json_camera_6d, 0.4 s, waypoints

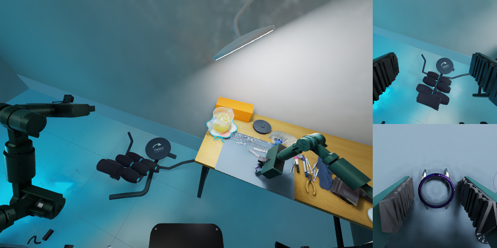R 390 239 858, -21 54 82, 50 -66 56, 51. L -446 -67 692, 2 -14 99, 100 3 -2, 80. Base. Camera 830, 0 -64 -77
{"right": {"position": [0.390, 0.239, 0.858], "rotation": [-0.840, -0.525, 0.136, 0.502, -0.657, 0.562], "gripper": 0.051}, "left": {"position": [-0.446, -0.067, 0.692], "rotation": [0.025, -0.990, -0.140, 1.000, 0.028, -0.016], "gripper": 0.080}, "base": [0.000, 0.000, 0.000]}

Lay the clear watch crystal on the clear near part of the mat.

{"right": {"position": [0.388, 0.230, 0.845], "rotation": [-0.841, -0.524, 0.135, 0.500, -0.658, 0.563], "gripper": 0.049}, "left": {"position": [-0.446, -0.067, 0.693], "rotation": [0.029, -0.990, -0.139, 0.999, 0.031, -0.015], "gripper": 0.080}, "base": [-0.001, 0.000, 0.000]}
